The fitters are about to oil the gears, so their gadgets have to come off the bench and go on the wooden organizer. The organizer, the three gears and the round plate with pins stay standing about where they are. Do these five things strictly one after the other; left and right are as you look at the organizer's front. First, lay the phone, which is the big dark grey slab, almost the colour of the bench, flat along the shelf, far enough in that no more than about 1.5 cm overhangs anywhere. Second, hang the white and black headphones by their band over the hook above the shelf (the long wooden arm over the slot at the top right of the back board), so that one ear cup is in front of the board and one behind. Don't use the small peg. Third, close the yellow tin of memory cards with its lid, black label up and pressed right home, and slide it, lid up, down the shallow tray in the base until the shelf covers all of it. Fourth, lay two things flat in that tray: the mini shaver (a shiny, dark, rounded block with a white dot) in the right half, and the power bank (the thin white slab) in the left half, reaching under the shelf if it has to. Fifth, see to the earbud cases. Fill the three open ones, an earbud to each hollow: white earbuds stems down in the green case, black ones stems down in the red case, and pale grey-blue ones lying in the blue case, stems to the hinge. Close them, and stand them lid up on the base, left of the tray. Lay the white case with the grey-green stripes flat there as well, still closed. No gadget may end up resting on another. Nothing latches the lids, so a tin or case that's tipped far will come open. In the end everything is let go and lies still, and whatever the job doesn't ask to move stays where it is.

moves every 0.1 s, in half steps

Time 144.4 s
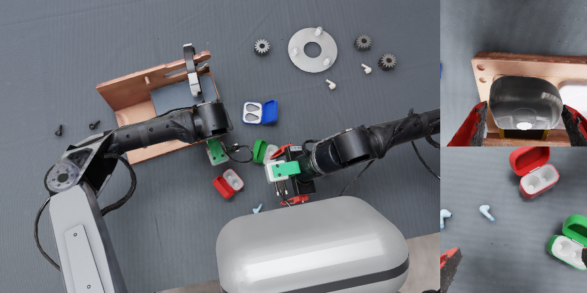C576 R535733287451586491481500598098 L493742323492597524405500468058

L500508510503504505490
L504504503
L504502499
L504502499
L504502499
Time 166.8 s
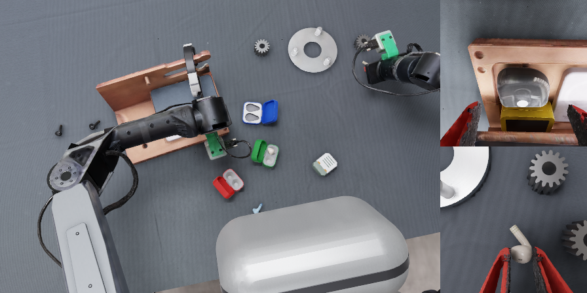C576 R601746366484587547595500532016 L493741326491596525405499469068

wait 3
R493502497499504504490
R474508485490510510490
R447514469479516516490
R415518453467522524490
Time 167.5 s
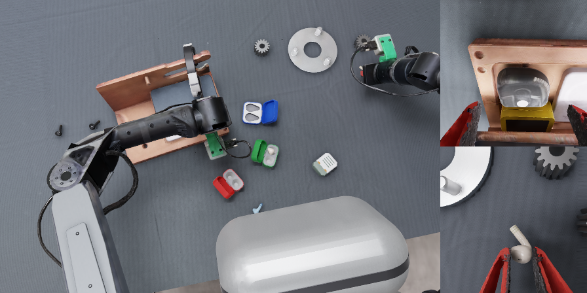C576 R597748361482590539597511520016 L493741326491596525405499469068

R382516437458524529490
R363512419448528529490
R353502405440530527490
R348490391435530522490
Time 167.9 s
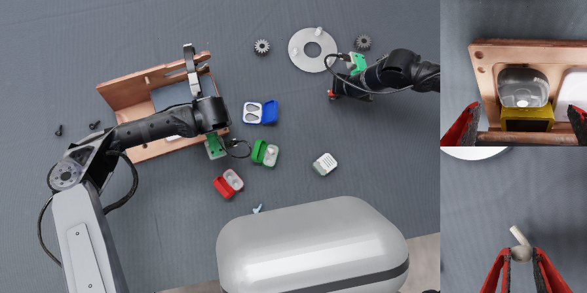C576 R573750344470595508594531485016 L493741326491596525405499469068

R352478380434528516490
R361466376433522512490
R375456374434518506490
R394450382437514498490
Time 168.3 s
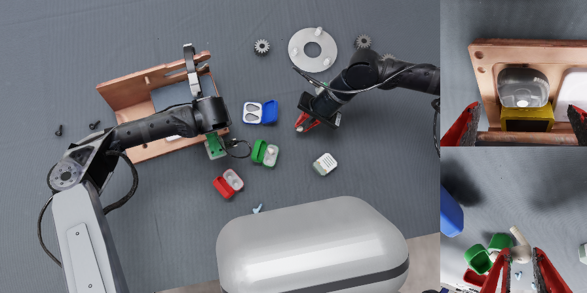C576 R552744322463589474587523456016 L493741326491596525405499469068

R412448394444508495490
R429452411454506493490
R449460435467502494490
R469474459480498496490
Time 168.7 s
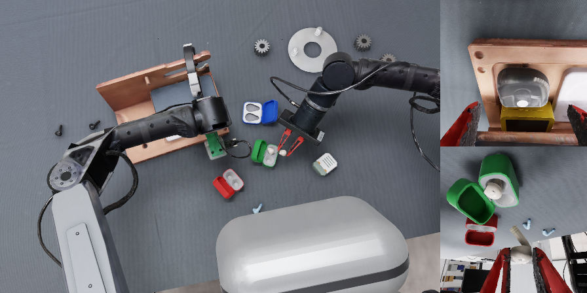C576 R538734303465576446584501446016 L493741326491596525405499469068

R483490482494498499490
R493498495
R496500499
R496500499
R496500499
R496500499
hold
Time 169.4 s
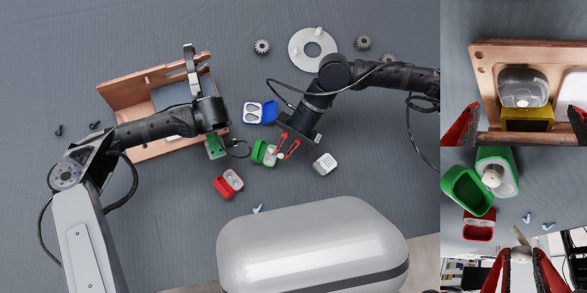C576 R537733302465576445584500446016 L493741326491596525405499469068

hold
R492520500
R478556500
R472570495
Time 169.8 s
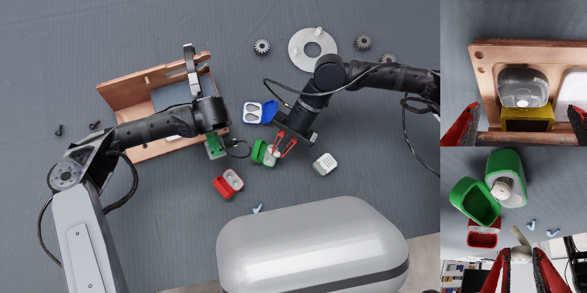C576 R536736303465577446584500446016 L493741326491596525405499469068

R481546484
R492518488
R500506498
R502504502
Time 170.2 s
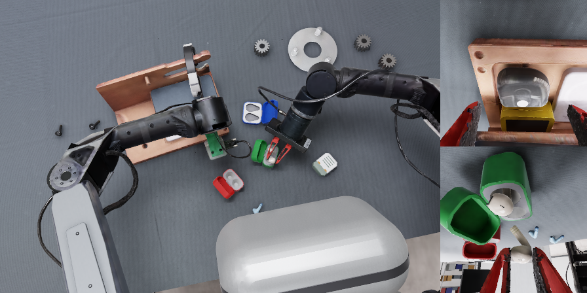C576 R533742301466576444584499446016 L493741326491596525405499469068

hold
hold
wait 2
R500506502500504500490
R500512502498506500490
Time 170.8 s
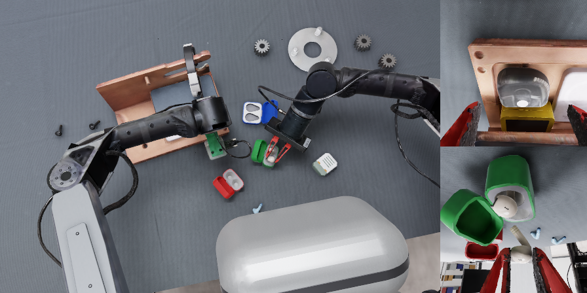C576 R533742302465576445584500446016 L493741326491596525405499469068

R500516500496506497490
R502516498496506497490
R500516498
R501518496
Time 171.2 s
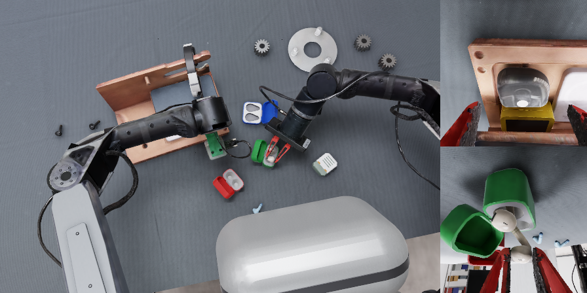C576 R533745302464576446582499443016 L493741326491596525405499469068

R499516496
R499514496
R499508496
R499504496
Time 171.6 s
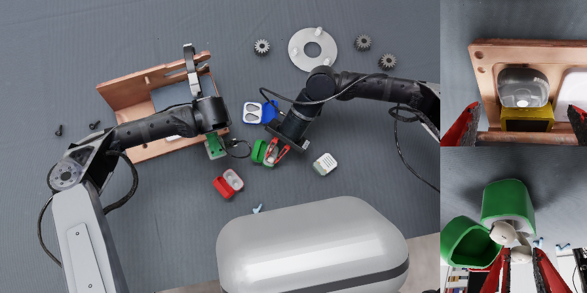C576 R533747302464576446582498443016 L493741326491596525405499469068

hold
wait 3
R498502498500500500514
R500500498500500500510
R500500500500498500508
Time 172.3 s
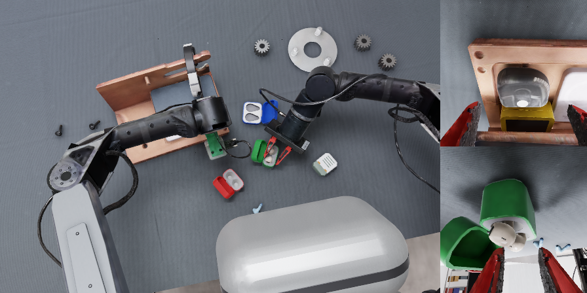C576 R533747302464575445582498443025 L493741326491596525405499469068

hold
hold
hold
R505486505
R508474510
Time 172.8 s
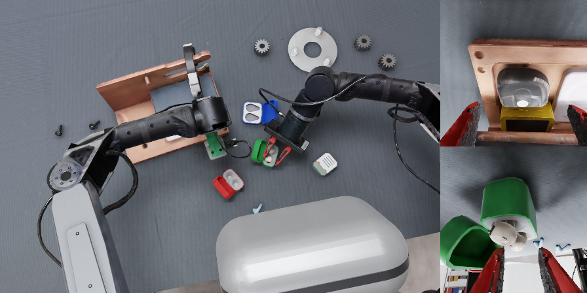C576 R533747302464575445582498443025 L493741326491596525405499469068

R513462515
R516452521
R513468517
R508484510
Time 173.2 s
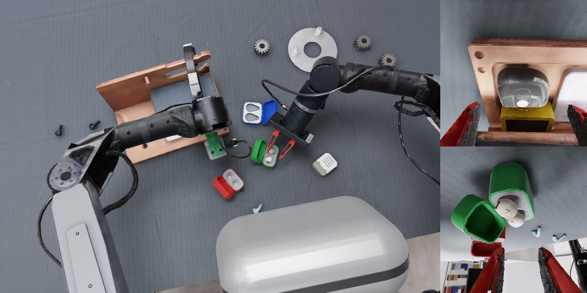C576 R534741304464575445583499444025 L493741326491596525405499469068

R504494503
R504498501
R504498501
R504498501
R504498501
hold
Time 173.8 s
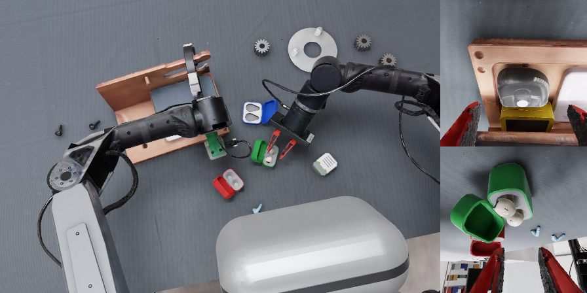C576 R535740304464575445583499444025 L493741326491596525405499469068

hold
hold
L490486498500498500531
L481472494500498500531
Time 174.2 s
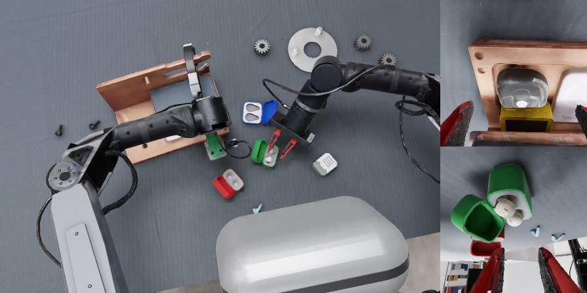C576 R535740304464575445583499444025 L492740326492597524405500469089

L460450494500500502518
L448436494
L462456499
L482484501
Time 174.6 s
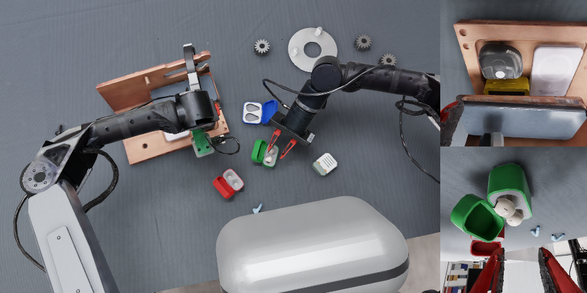C576 R535740304464575445583499444025 L485731326491596525405499468099

L496502497
L501502496
L501502496
hold
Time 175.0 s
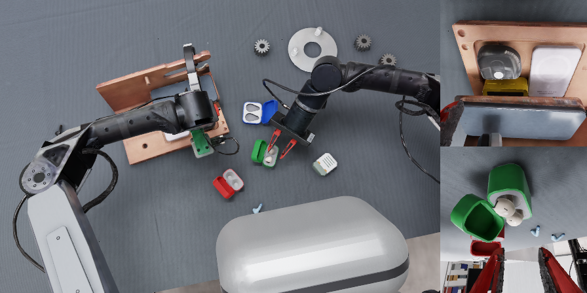C576 R535740304464575445583499444025 L485731325491596525405499468099

hold
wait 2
L477500502498494500500
L418498503492480500500
L339490500486460499500
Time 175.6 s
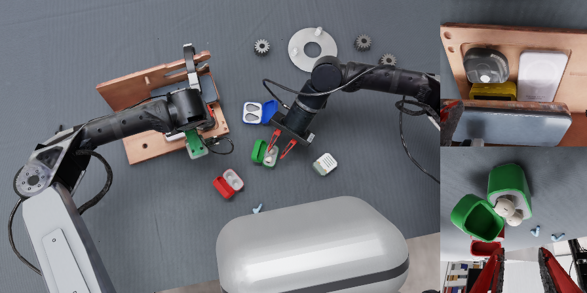C576 R535740304464575445583499444025 L477732323490598518408497462099

L273476493484442497500
L244460475483434491500
L252454457487430485500
L278450445491434484500
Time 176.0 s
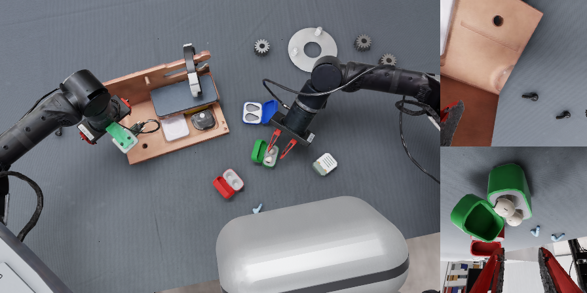C576 R535740304464575445583499444025 L433725317493600502431497427099

L329456445495446485500
L391468463500464490500
L454484487503484494500
L489494502
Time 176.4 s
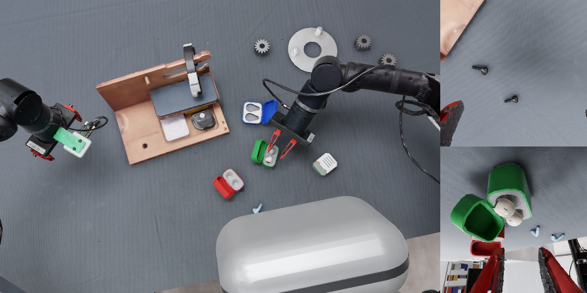C576 R535740304464575445583499444025 L414721310499600499448499415099

L499496506
L499496504
L501496504
L501496506
L499496504
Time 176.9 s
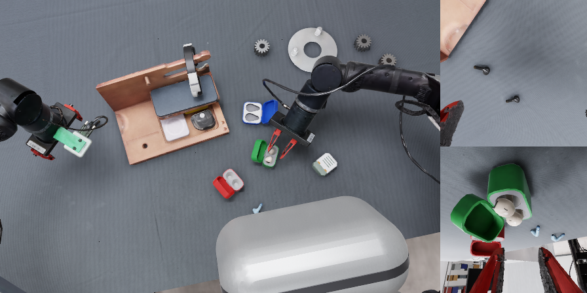C576 R535740304464575445583499444025 L414721310500600500448500415099

L500496502
hold
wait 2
R494498499509490496500
R481492504533464486500
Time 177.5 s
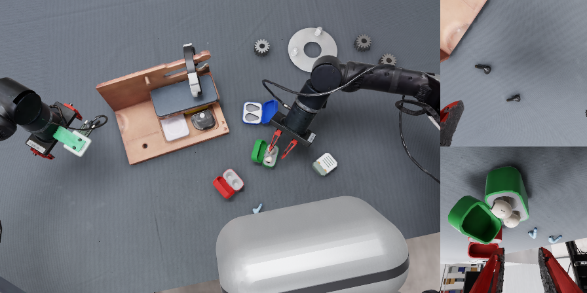C576 R536741305470579447585498448025 L414720310500600500448500415099

R464482518553446478500
R448472517548452485500
R458478506523476494500
R482492499506492499500
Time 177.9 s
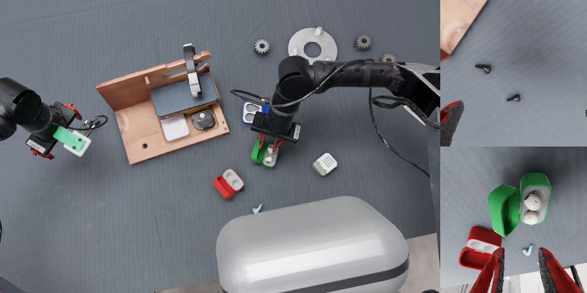C576 R530737307488592463595500470025 L414720310500600500448500415099

hold
hold
hold
hold
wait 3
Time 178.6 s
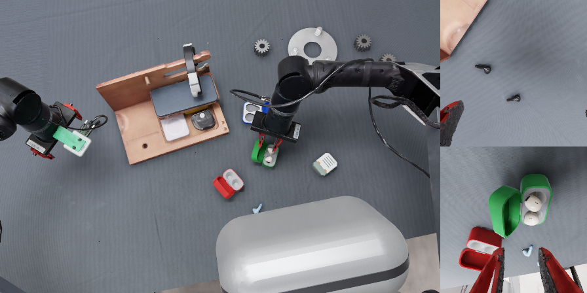C576 R530737307489593464595500470025 L414720310500600500448500415099

R500500500500500500540
R500500500500500500540
R500500500500500500540
R500500500500500500521
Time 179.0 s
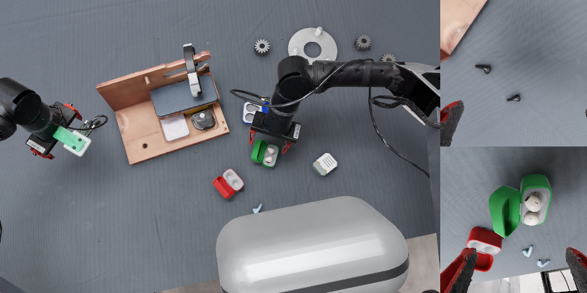C576 R530737307489593464595500470075 L414720310500600500448500415099

R500500500500500500509
hold
hold
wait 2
R500510500
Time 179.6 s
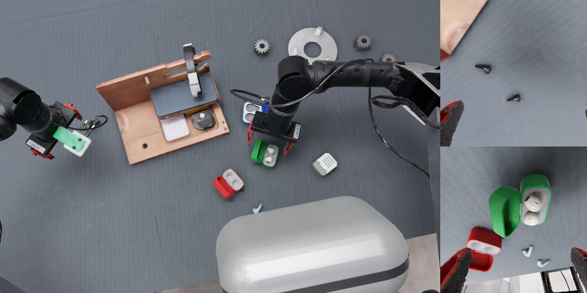C576 R530737308489593464595500470080 L414720310500600500448500415099

R502520500
R502524498
R503524496
R501522496
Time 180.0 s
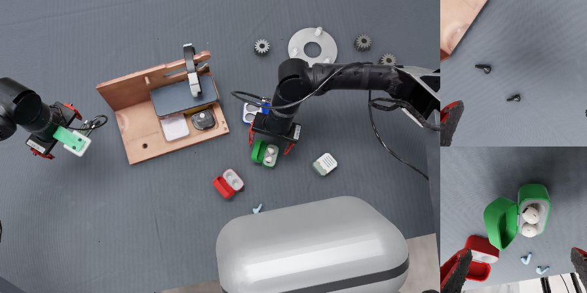C576 R531741308489593464596500470080 L414720310500600500448500415099

R499522496
R499520496
R497520495
R495520495
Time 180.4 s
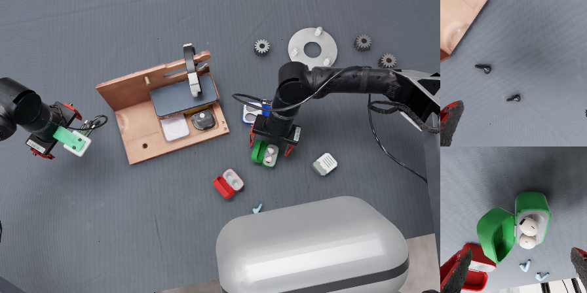C576 R532745308490593464595499470080 L414720310500600500448500415099

R495520495
R497520495
R497520495
R501508494
